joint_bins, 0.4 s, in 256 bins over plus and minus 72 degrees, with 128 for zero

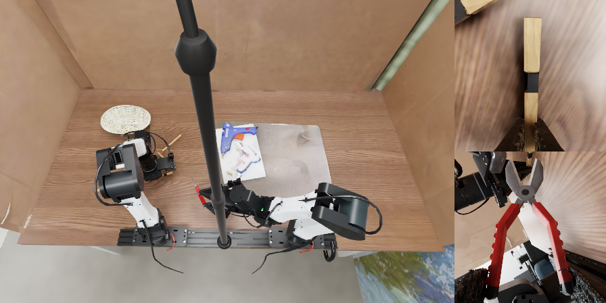R joints 70 74 15 35 -3 109, 116 85 127, 27 89 -38, -44 -23 -87, 58. L joints 14 98 48 -41 0 84, 251 313 15, -2 0 -100, -94 -34 2, 7. Camera -173 -12 991, 49 2 -87, 1 -100 -1

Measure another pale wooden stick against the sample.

128 128 128 128 128 128 156 120 115 131 126 128 128 0
